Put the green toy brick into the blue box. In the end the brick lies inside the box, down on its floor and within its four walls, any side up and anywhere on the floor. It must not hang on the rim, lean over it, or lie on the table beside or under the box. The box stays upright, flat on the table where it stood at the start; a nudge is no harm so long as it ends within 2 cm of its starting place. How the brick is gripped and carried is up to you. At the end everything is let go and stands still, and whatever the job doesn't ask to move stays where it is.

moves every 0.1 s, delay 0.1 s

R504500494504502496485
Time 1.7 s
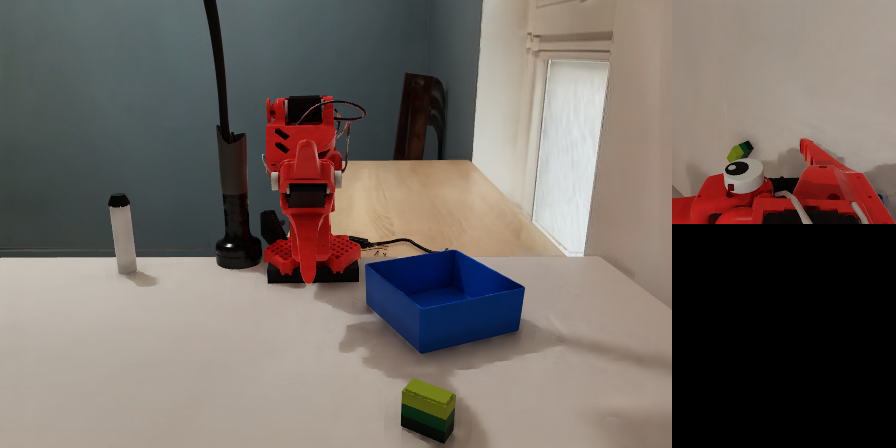C517 R491546357504578437494563578115

R509499488507504493485
R514498482509506490474
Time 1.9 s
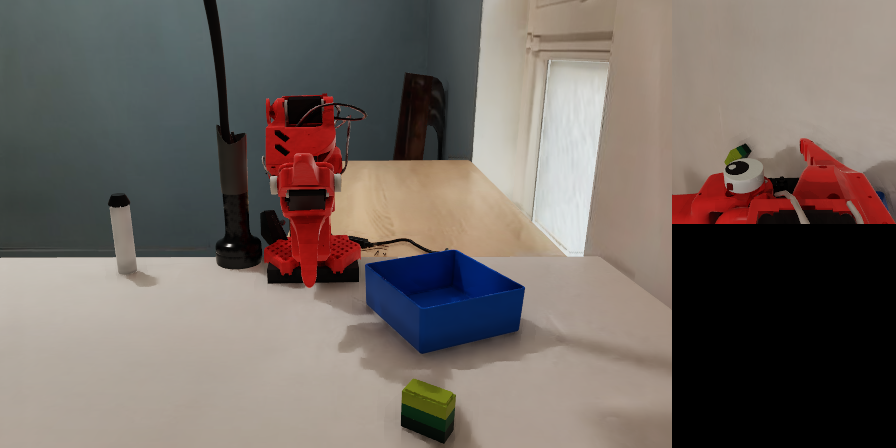C517 R491546356505581442500559581108

R517499479511507490482
R519500476512507491474
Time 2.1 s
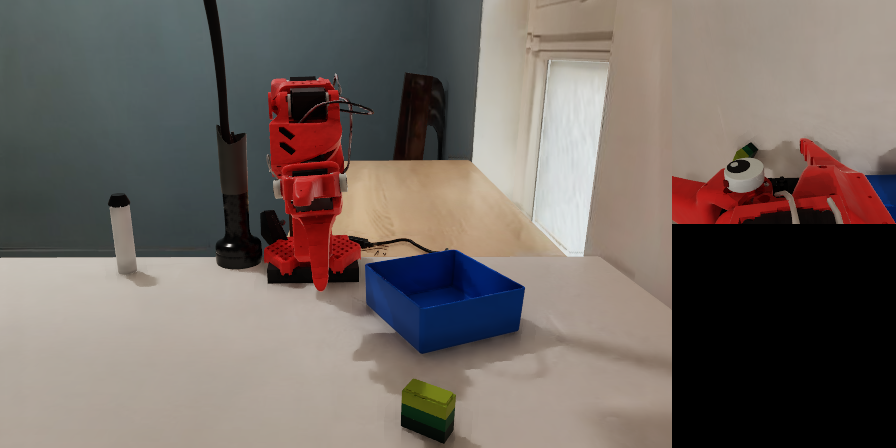C517 R494546352507585448510552585093

R521500474512509492482
R521501473512510493474
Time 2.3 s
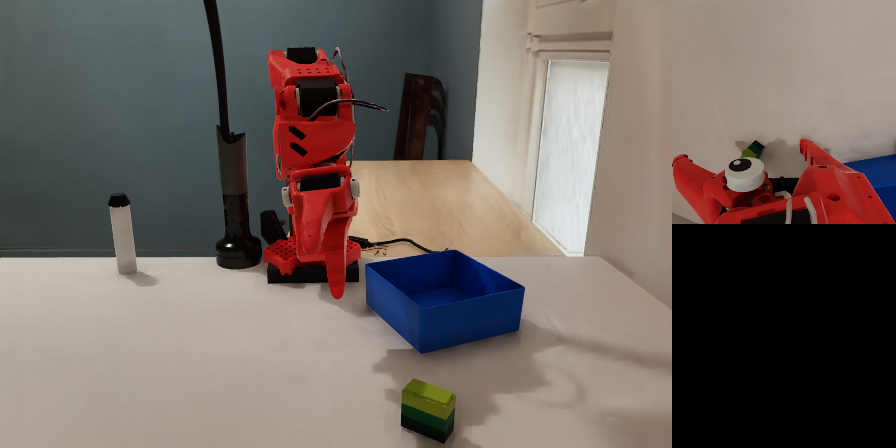C517 R497546347509589455520542589077

R521501473512510495483
R520502476512510496474
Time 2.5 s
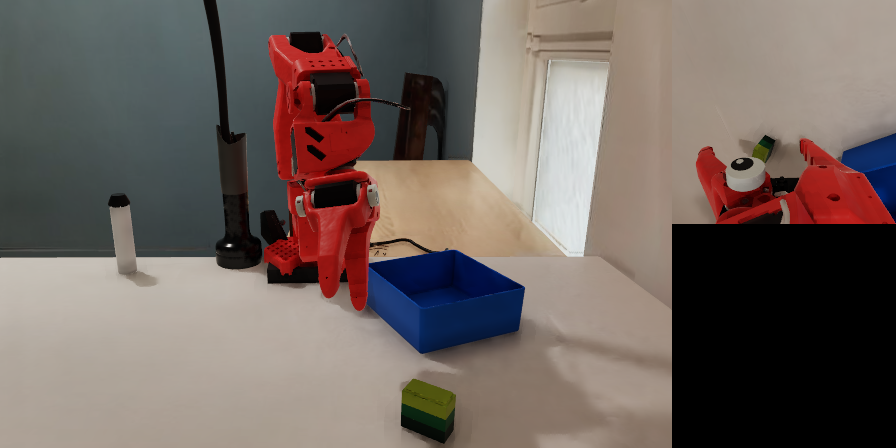C517 R501547341510592463530533590062

R518502479511509498483
R513502485507505499489
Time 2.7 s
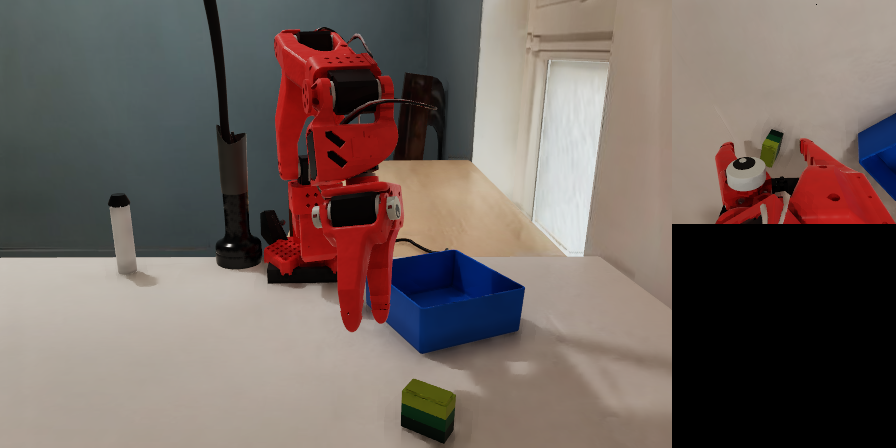C517 R504547337509595471539523589048

R511502488505505499500
R511502489506506499500
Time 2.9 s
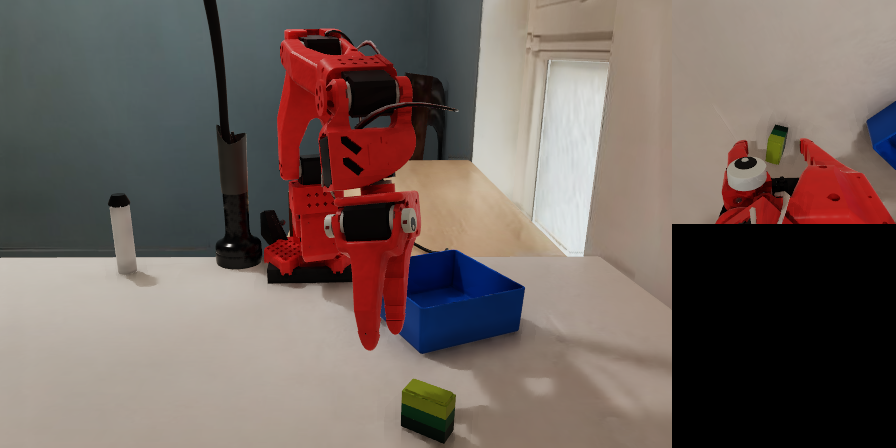C517 R506548334509597476544518588042

R510502490505505500500
R509502492504503500500
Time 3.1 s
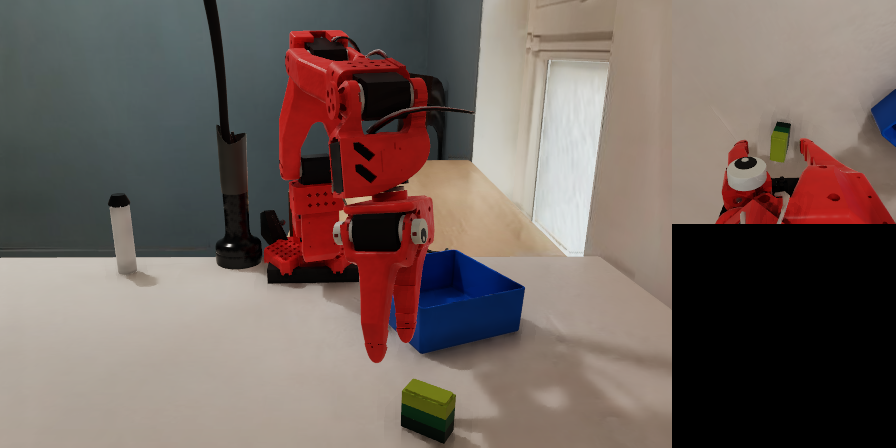C517 R507549332508598480549514586042

R507500494
R507501495502502500500
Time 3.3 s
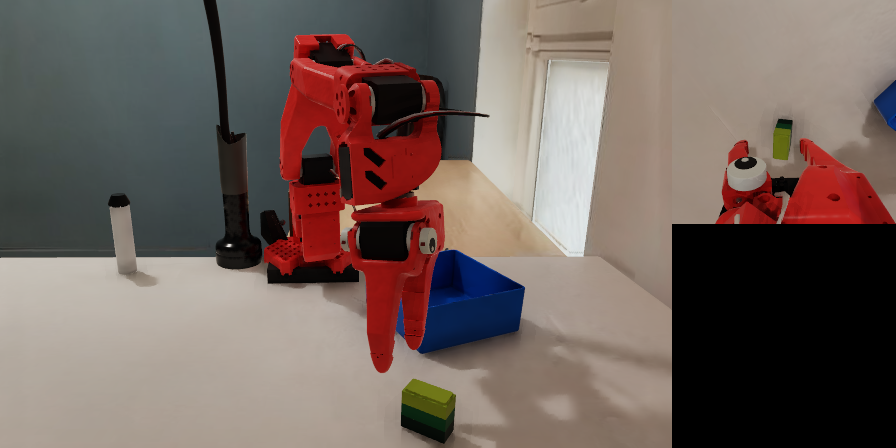C517 R508549331507598483551511585042

R507502495503504500500
R508503495504504500500
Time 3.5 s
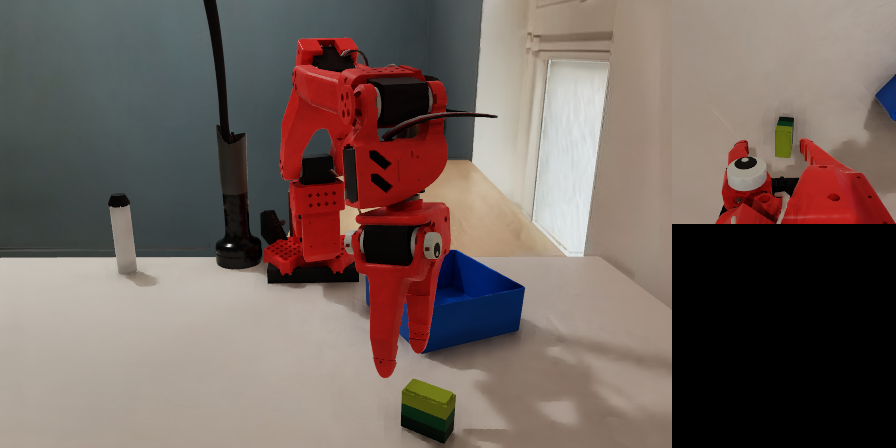C517 R509549330506599485554509584042

R508502494503503500500
R507501496
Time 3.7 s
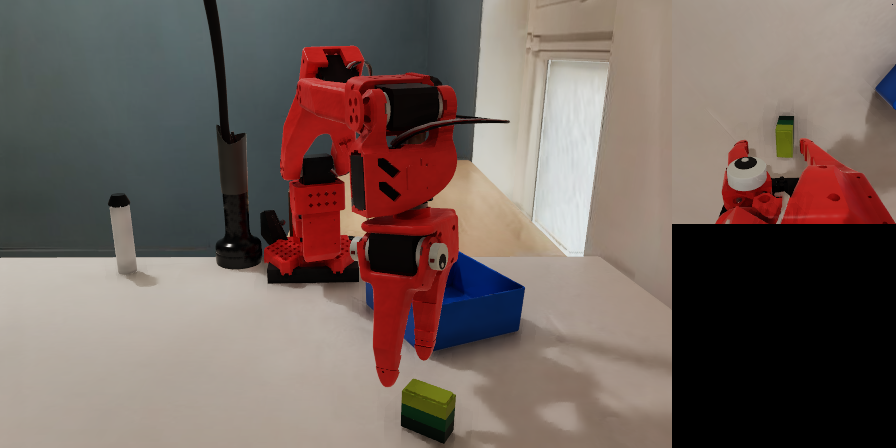C517 R509550329505599489558506581042

R504500498
R504499499
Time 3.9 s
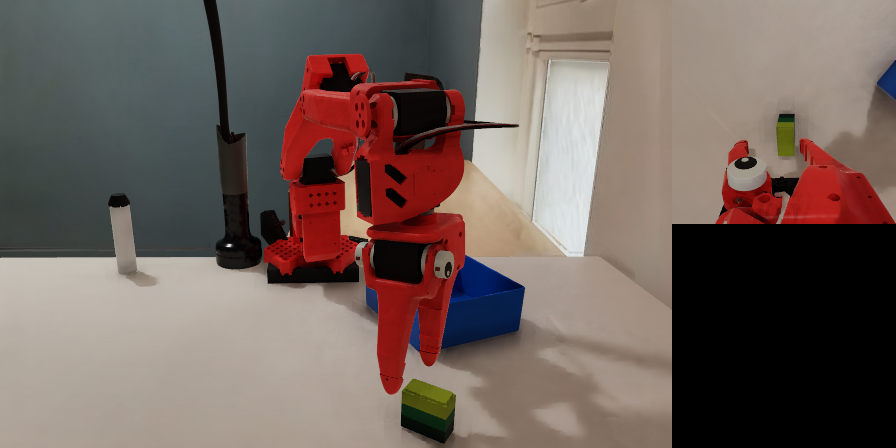C517 R510551328505599490559505581042

R504499499
R503499500
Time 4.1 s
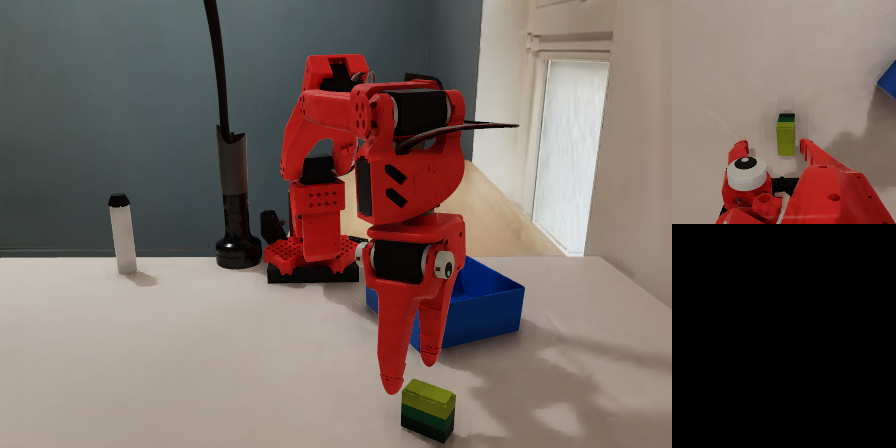C517 R510551328505599490559505581042

R503499500
R503498499
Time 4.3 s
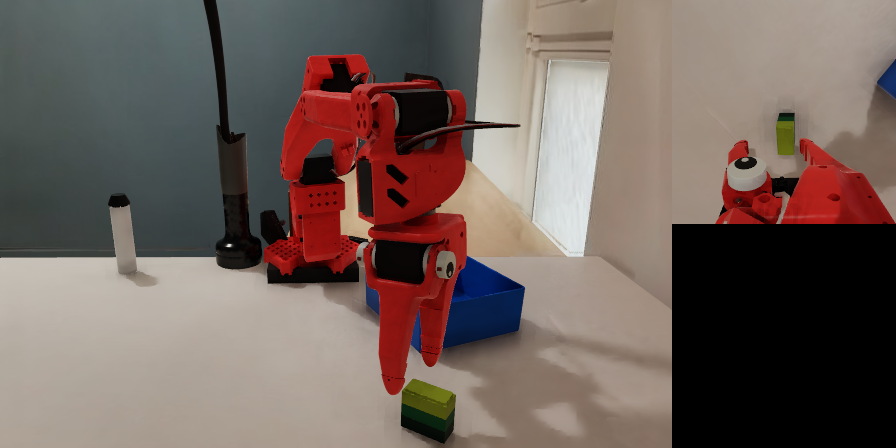C517 R510551328505599490558506581042

R502499500
hold
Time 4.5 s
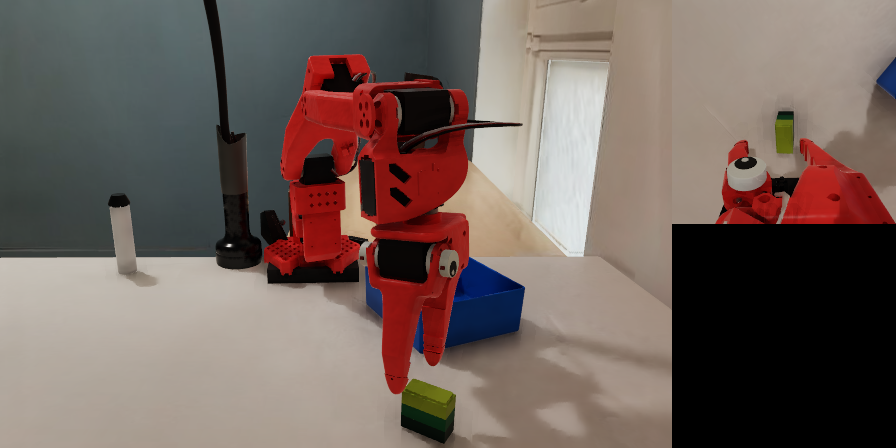C517 R511551328505599489558506581042

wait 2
R502505499501501500500
R504511499
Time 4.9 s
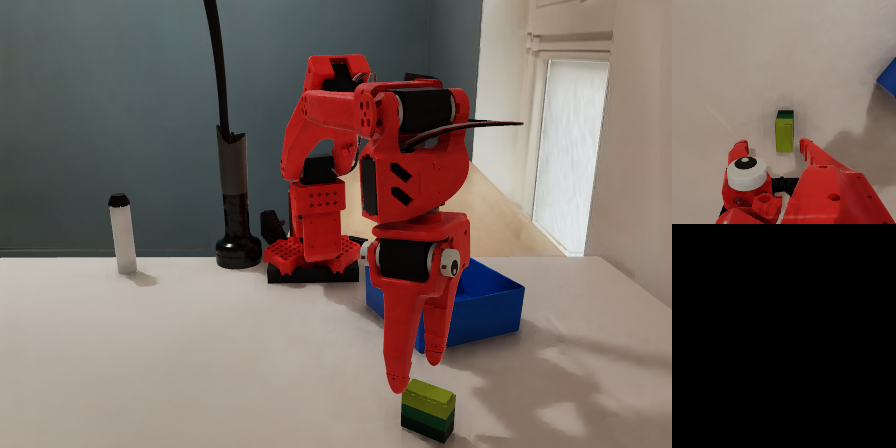C517 R511551328505599489558506582042

R503516498
R500518497
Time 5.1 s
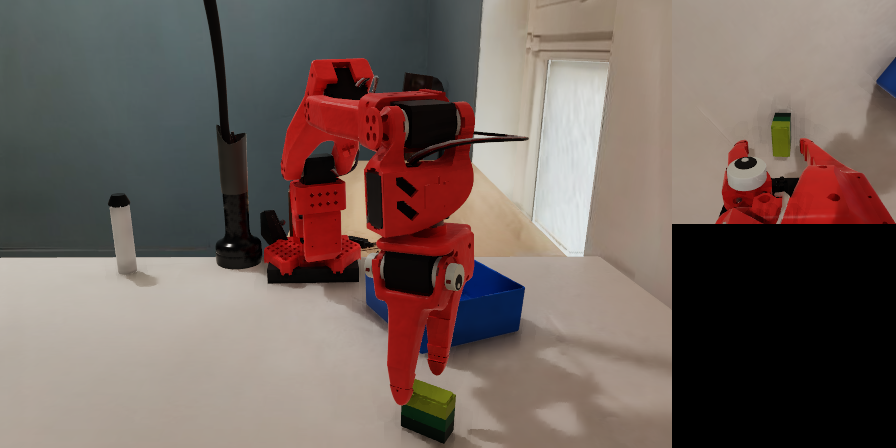C517 R512553328505599490558505582042

R498517498501500501493
R497515499502500501493
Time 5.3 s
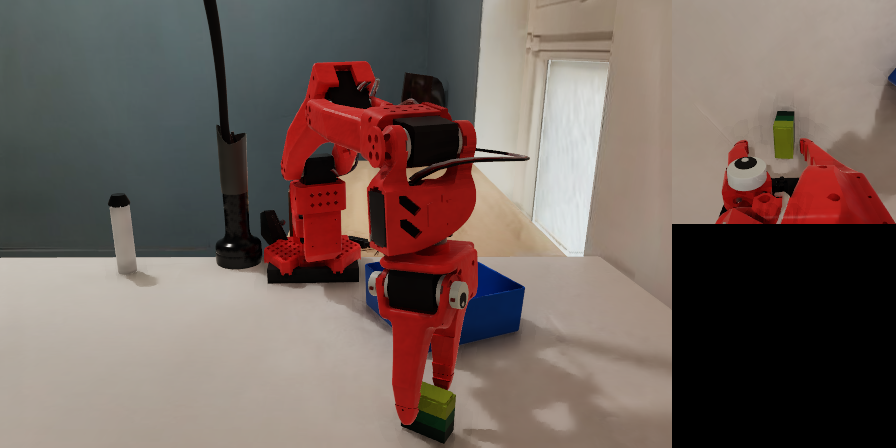C517 R512556327505599489558506581041

R498509499501501500461
R499503499500501500465
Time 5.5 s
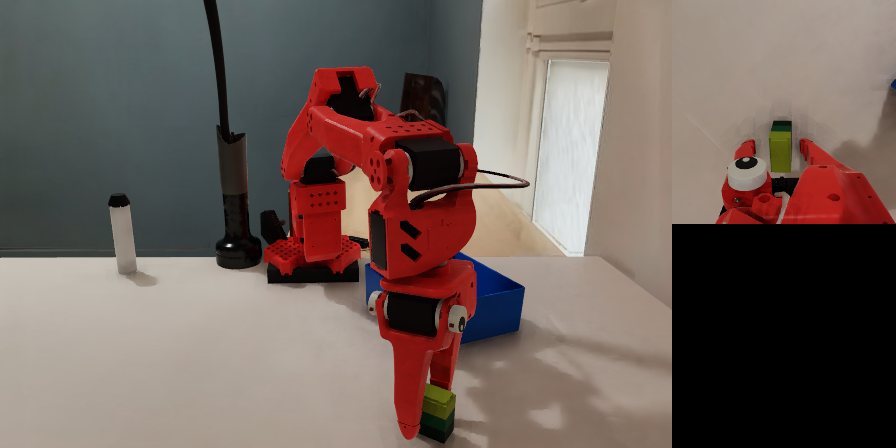C517 R512559327505600491558504582030

R498501499500500500477
R498501499500500500486
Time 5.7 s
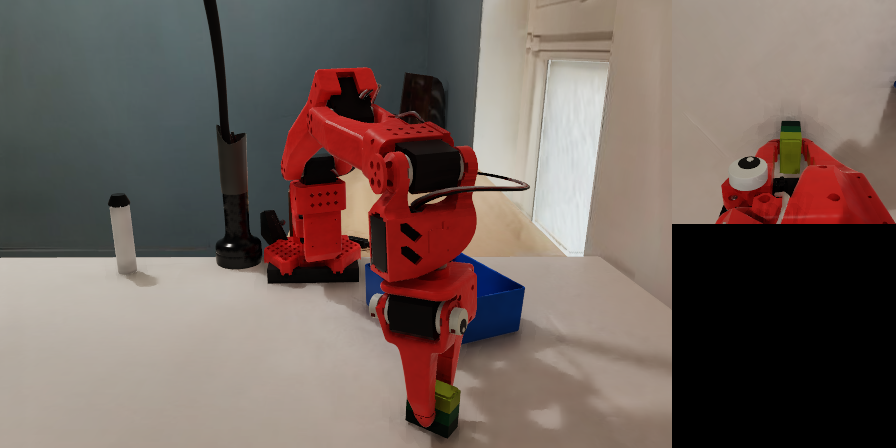C517 R512559327505599491558505582016

R499497499500501500486
R499493500500501500486
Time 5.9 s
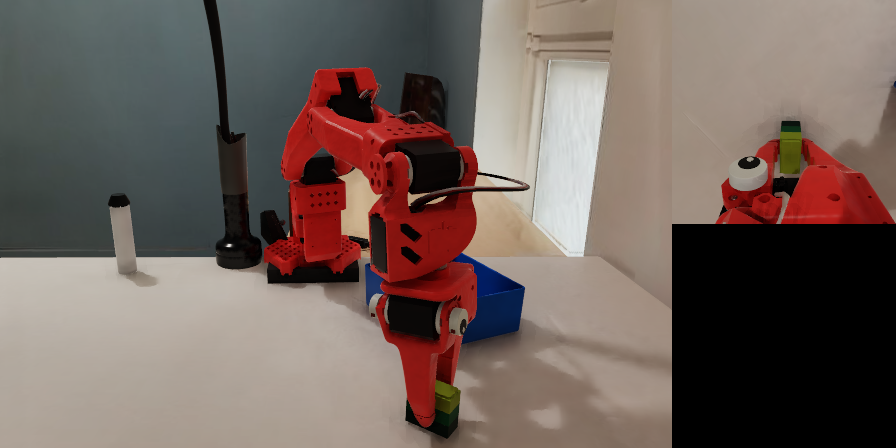C517 R512559327505599491558505582016

R499486501
R499480501
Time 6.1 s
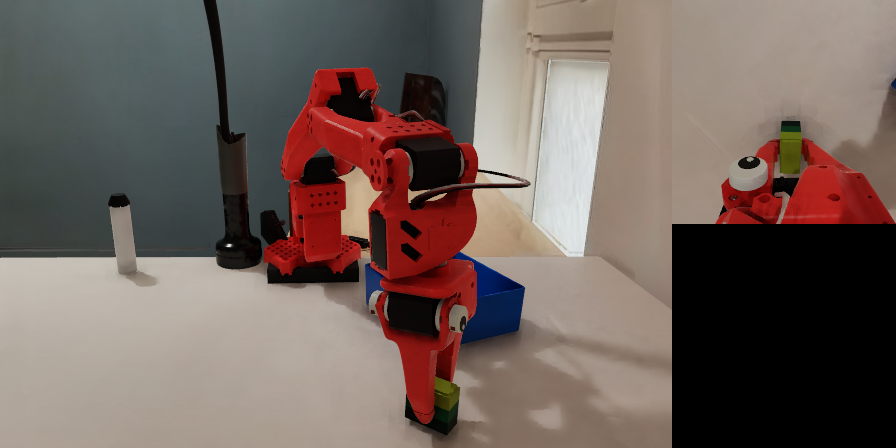C517 R512558328504600492558504582016

R501476501
R501477503497500499490
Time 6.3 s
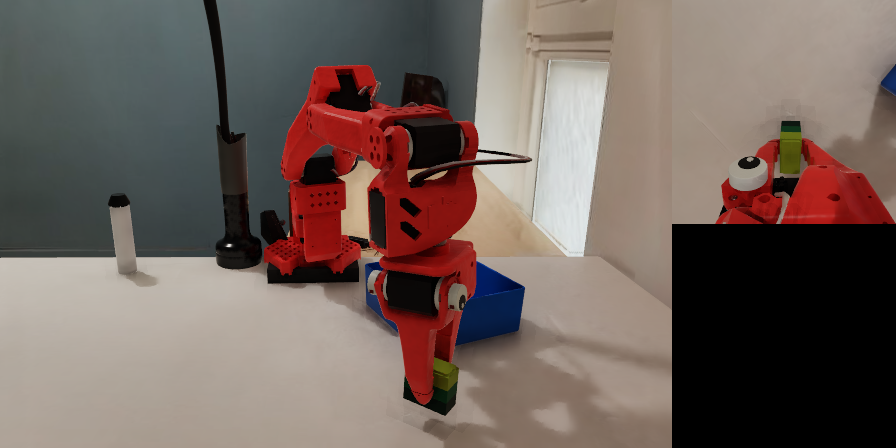C517 R512554328504600493558504582016

R501485502
R500494501
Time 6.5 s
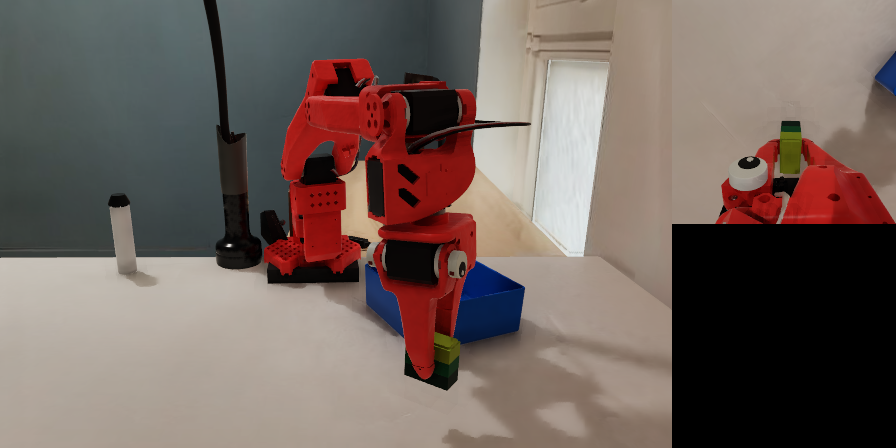C517 R512550328505599489558506581016

R499501502
hold
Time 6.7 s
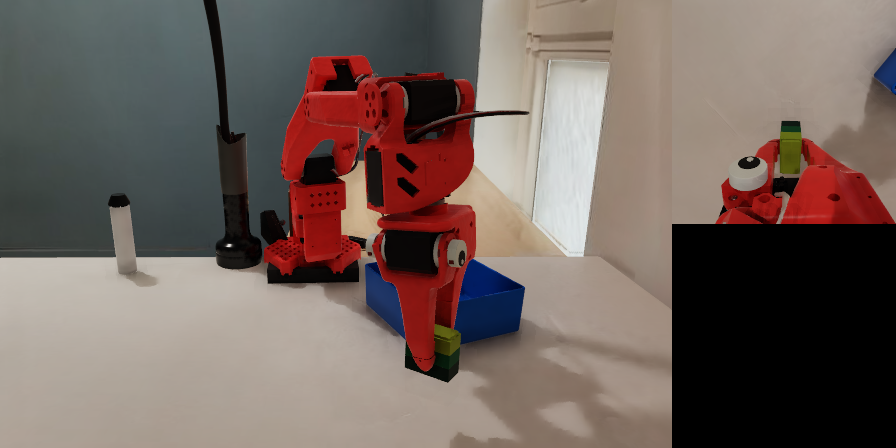C517 R512549328506599489558506581016

hold
hold
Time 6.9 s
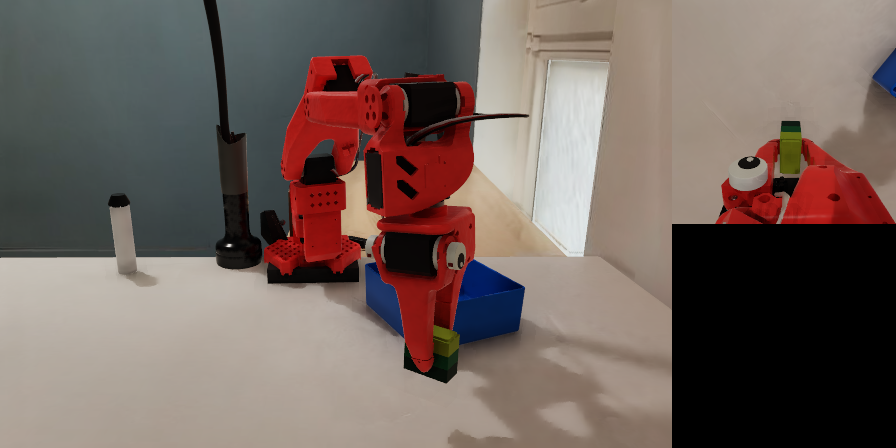C517 R512549328505599489558506581016

hold
hold
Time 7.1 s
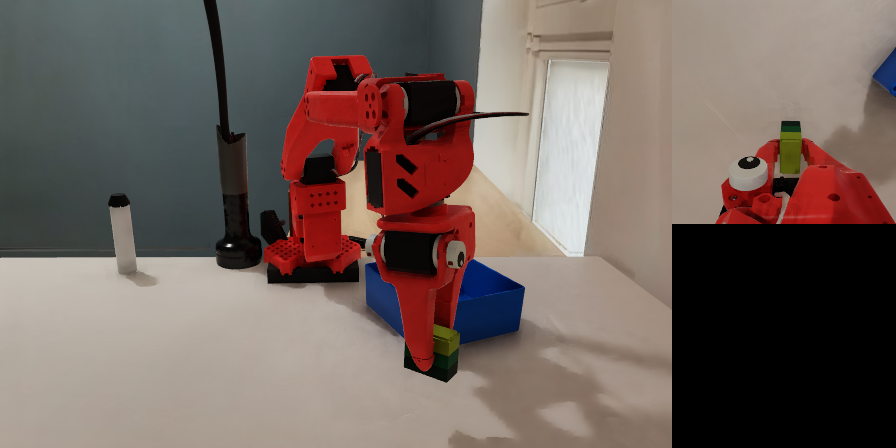C517 R512549328505599489558506581016

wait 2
R502493508501497500490
R504486515501494501490
R505484523501490501490
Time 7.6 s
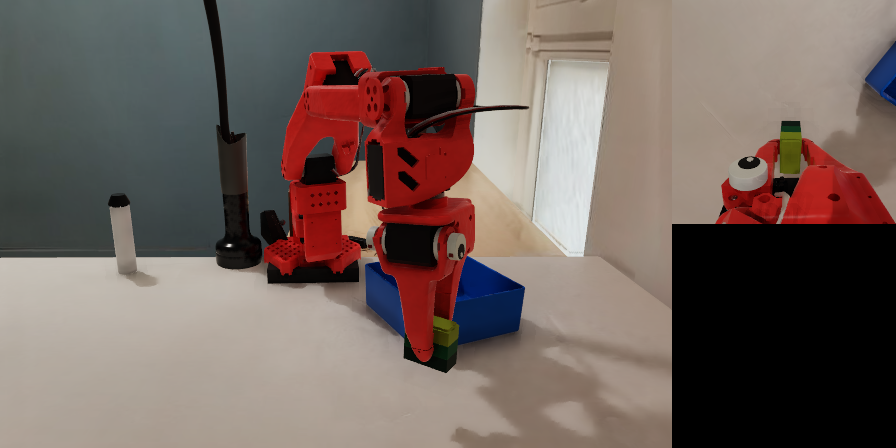C517 R512547330505599490556505582016

R506486529501489501490
R507490532501487501490
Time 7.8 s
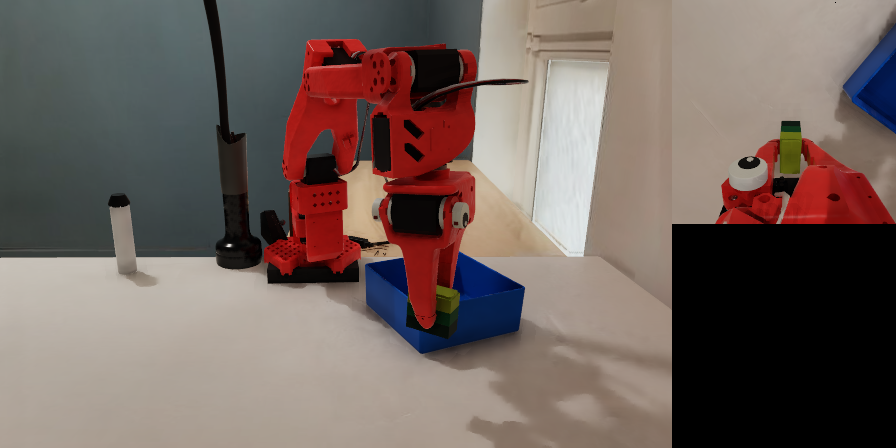C517 R513544336505600493551504586016

R507495532501486501490
R507498532501486501490
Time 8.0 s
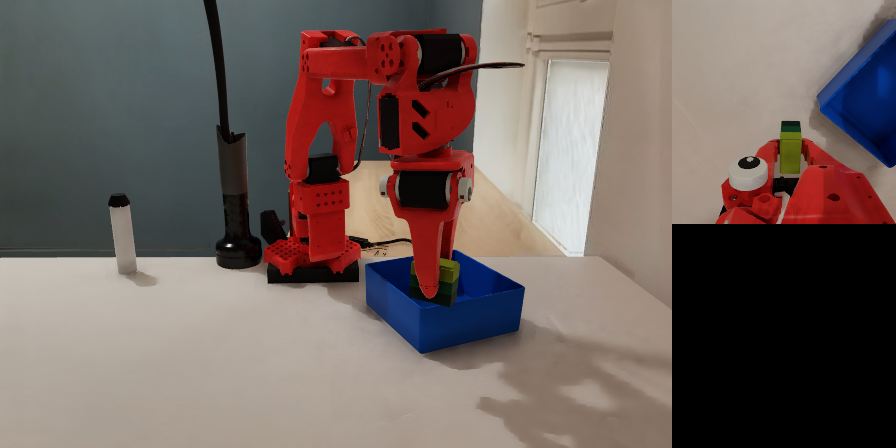C517 R514543343504600495544503590016

R508499532501486501490
R508500532501486501490
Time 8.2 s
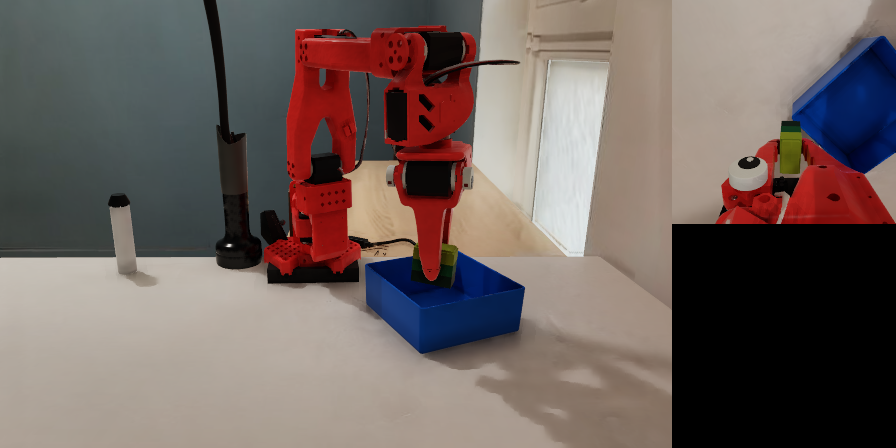C517 R516542350503600497535502594016

R507501533501486501490
R507506531500487500490
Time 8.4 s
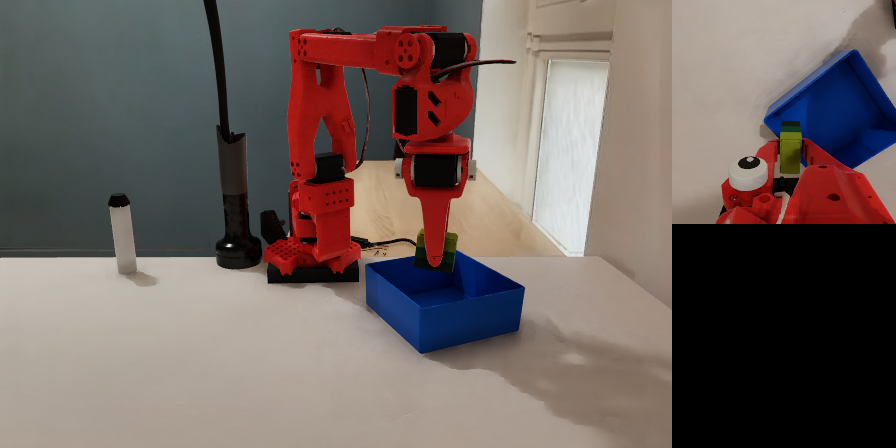C517 R517542357502600499525501597016

R507511529500488500490
R505521522501491502490
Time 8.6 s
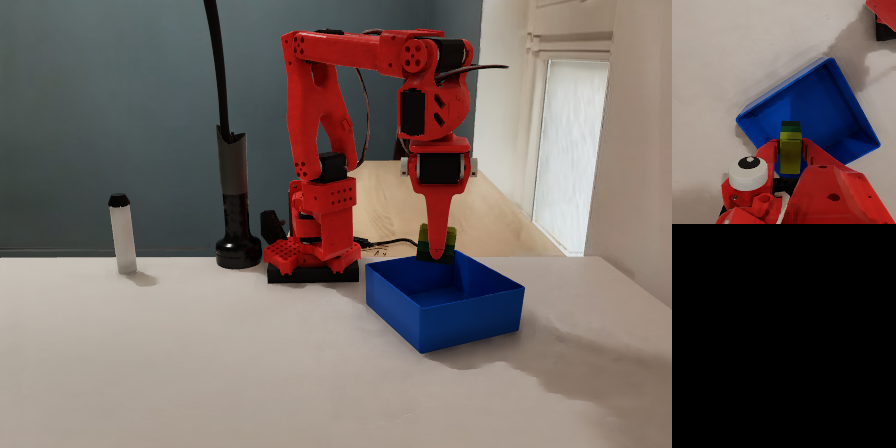C517 R518544364502600499515501599016

R504528514501494501490
R501528506501498502490
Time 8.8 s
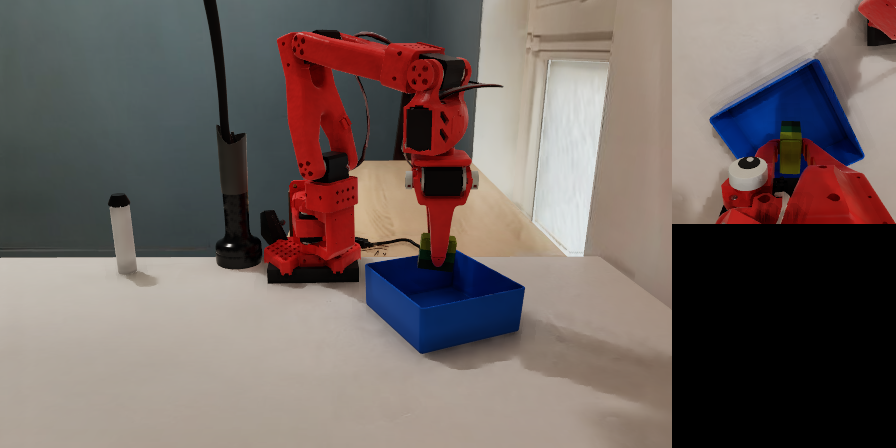C517 R520548367502600499510501600016

R500525502
R500519500501500501490
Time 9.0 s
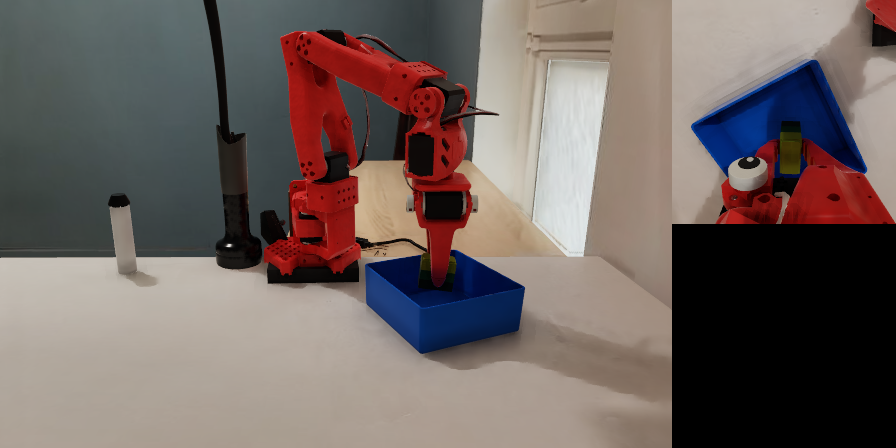C517 R520554368501600500508500600016

R499513501
R500507500501500501509
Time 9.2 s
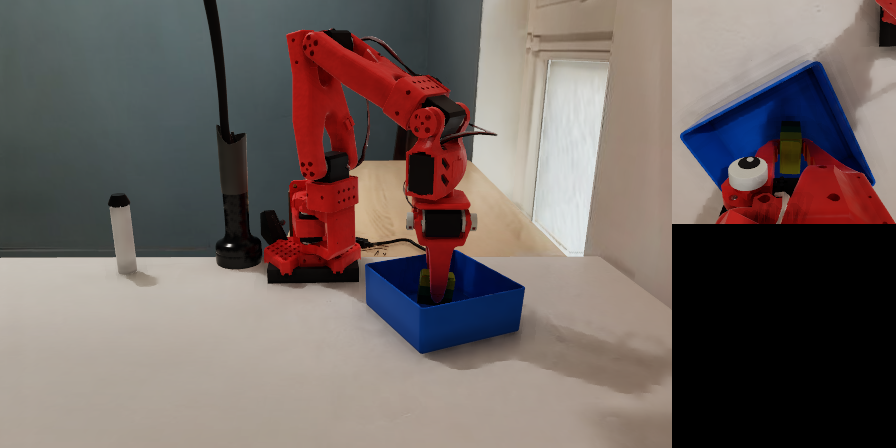C517 R520557368501600500509500600016

R500504500
R501501499500500500516
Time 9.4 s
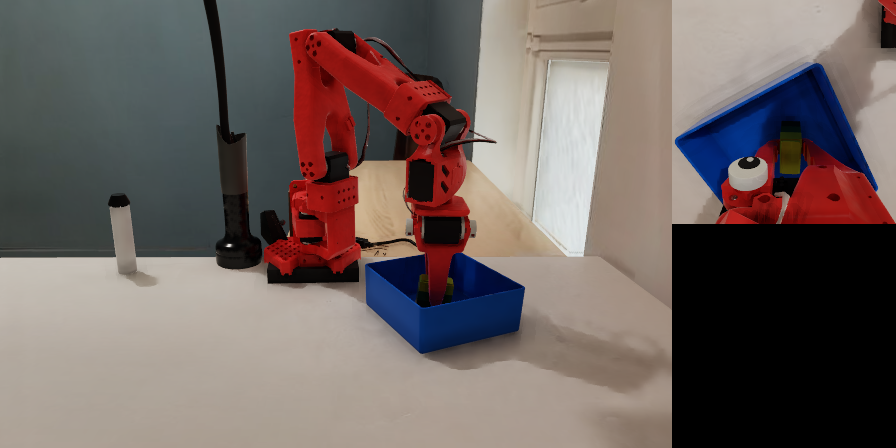C517 R520558369499600501509499600016

R501500500500500500516
R501500501500500500512
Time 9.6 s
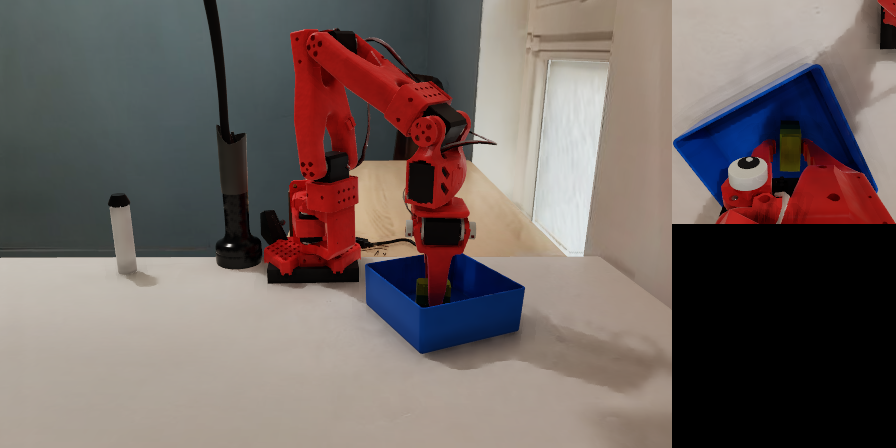C517 R519558369499600501509499600024

R501499501
R501494501
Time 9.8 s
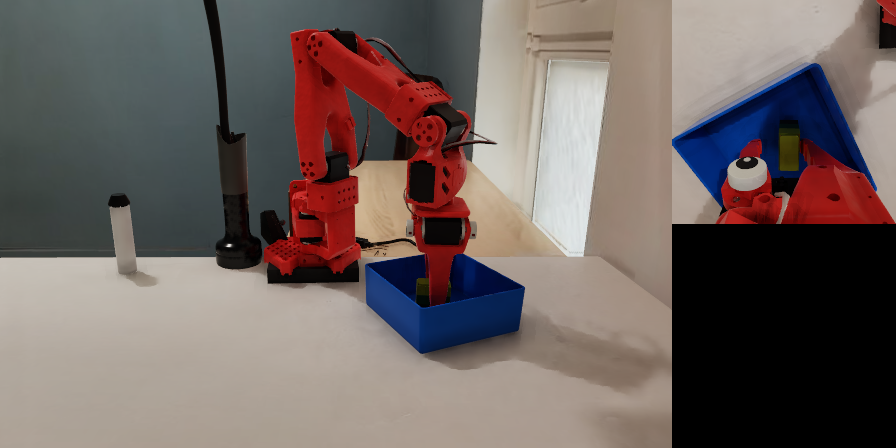C517 R520558369499600501509499600031

R501490501
R501483500
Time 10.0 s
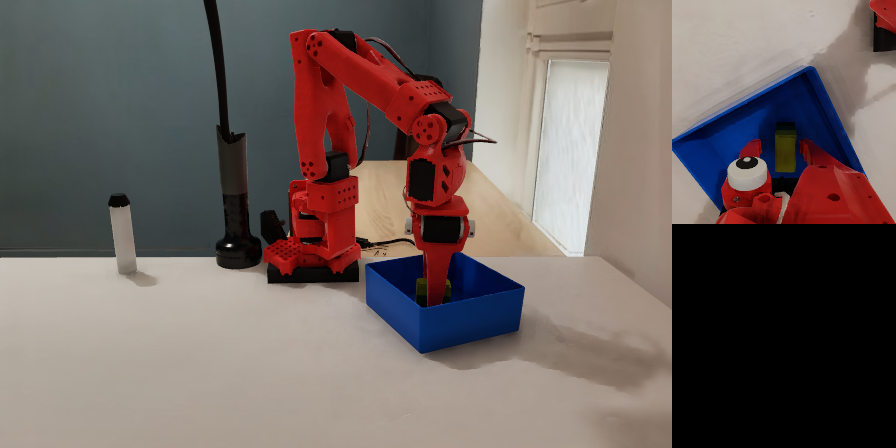C517 R519557370497600502509498600032

R502476499
R502474498
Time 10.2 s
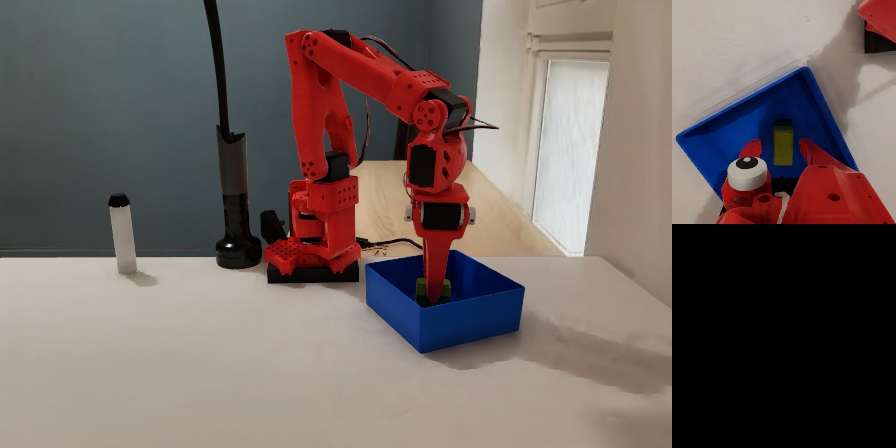C517 R519554370497600503509497600032

R502474498
R502479499
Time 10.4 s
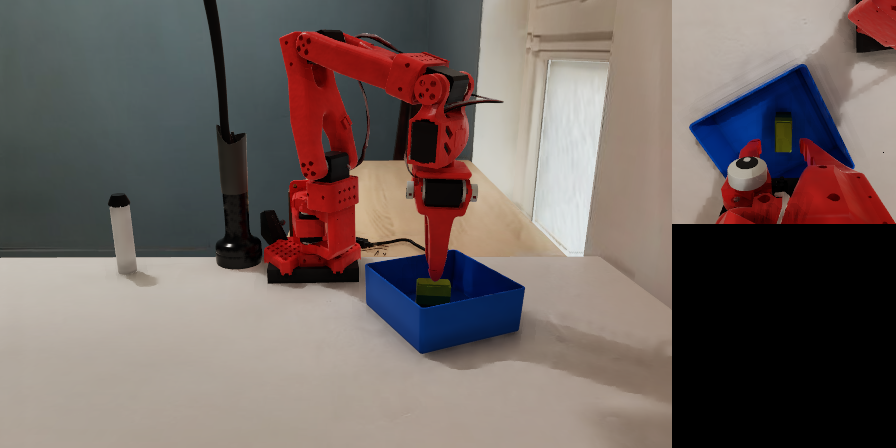C517 R519549370497600503509498600032

R502484499
R501492499
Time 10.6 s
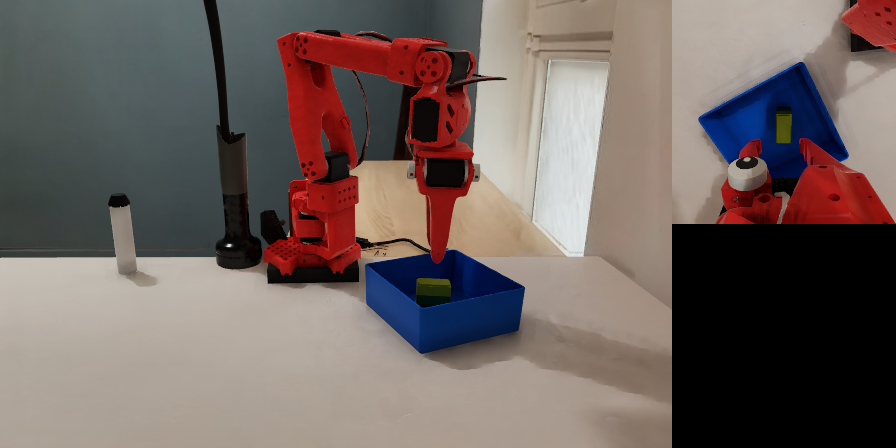C517 R519545370497600502509498600032

R501496499
R501499499
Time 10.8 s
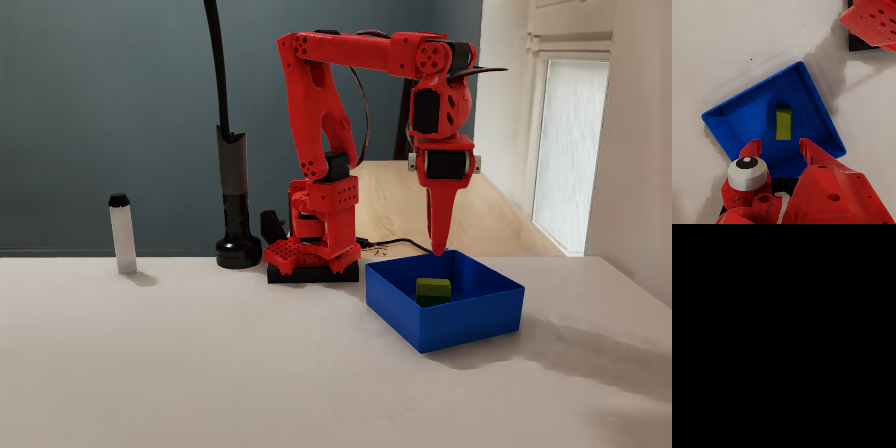C517 R519544370498600502509498600032

R501499499
hold
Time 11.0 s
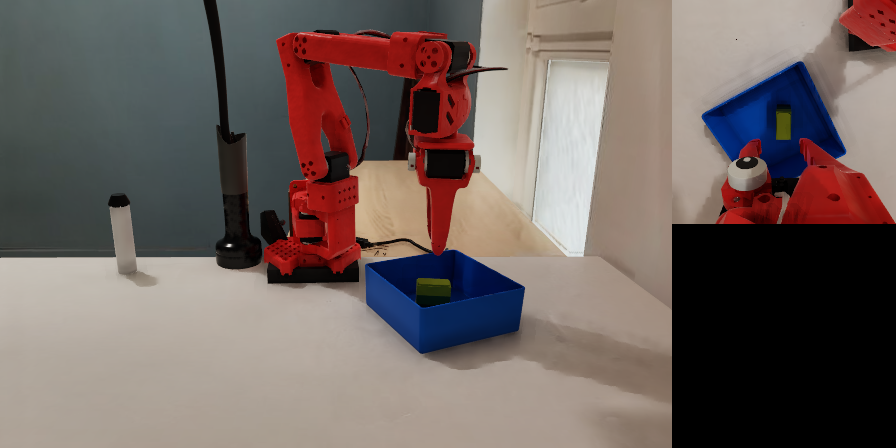C517 R519544370498600502509498600032

hold
hold
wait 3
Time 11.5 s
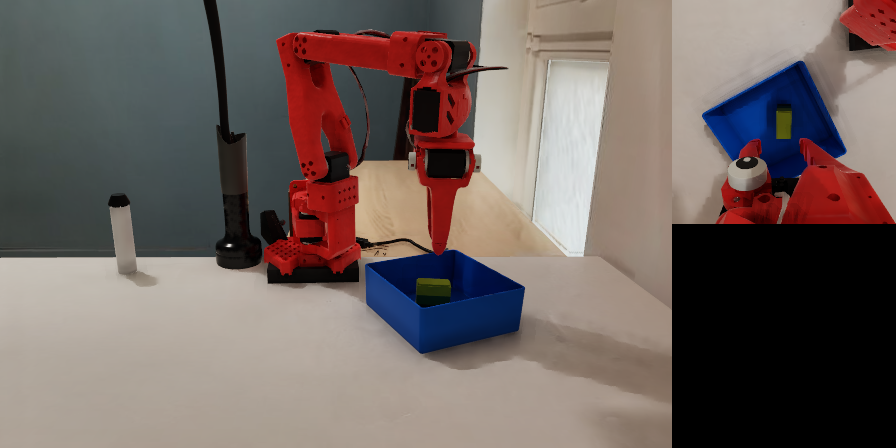C517 R519543370498600502509498600032

hold
hold
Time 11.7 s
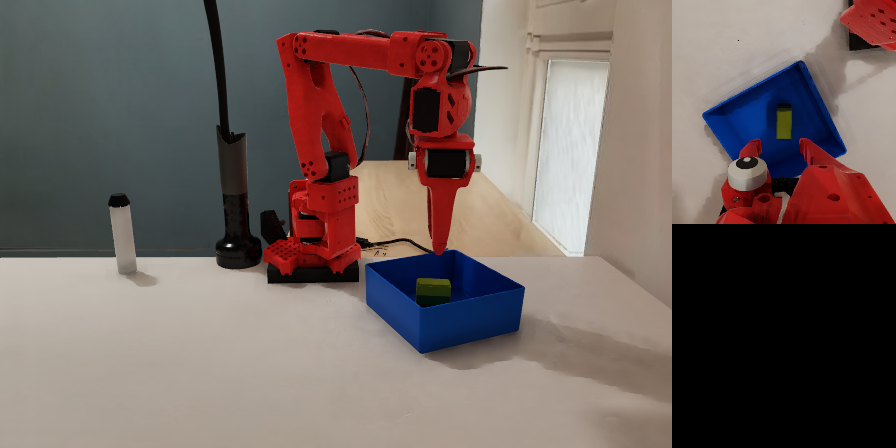C517 R520543370498600502509498600032

hold
hold
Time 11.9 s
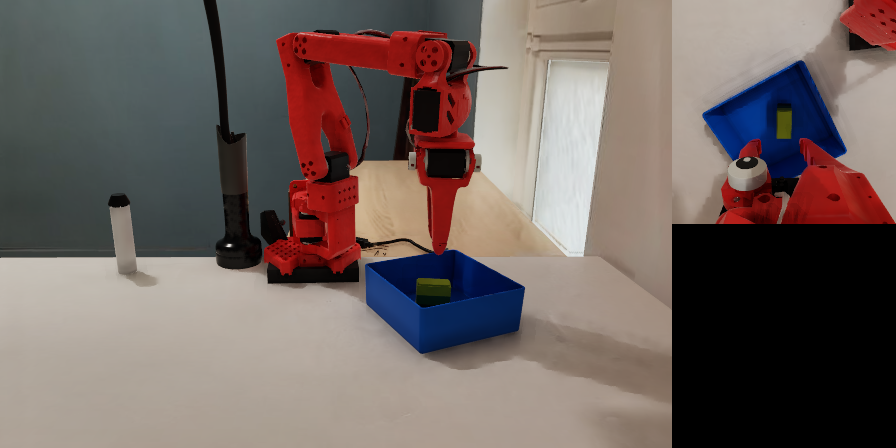C517 R520543370498600502509498600032

hold
hold
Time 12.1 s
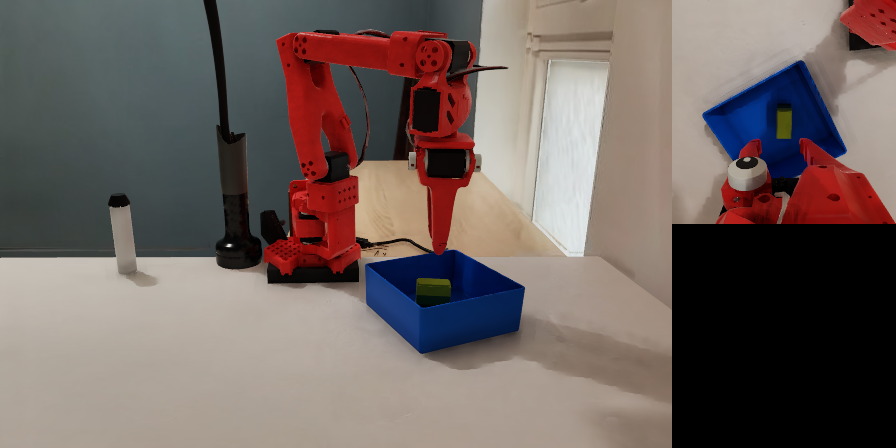C517 R520543370498600502509498600032

done
